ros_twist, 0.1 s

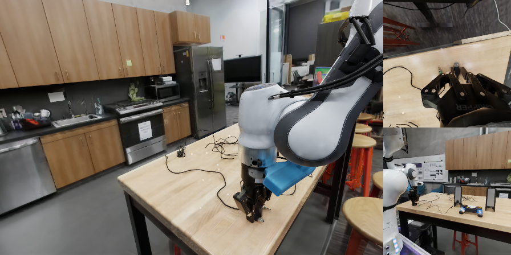R 324 212 12, 0 1 -100, 1 100 1, 30. Camera 62 558 399, 80 -52 -30, -56 -82 -8

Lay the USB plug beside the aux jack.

twist: {linear: {x: 0.000, y: 0.000, z: 0.000}, angular: {x: 0.00, y: 0.00, z: 0.00}}
gripper: {position: 0.030}
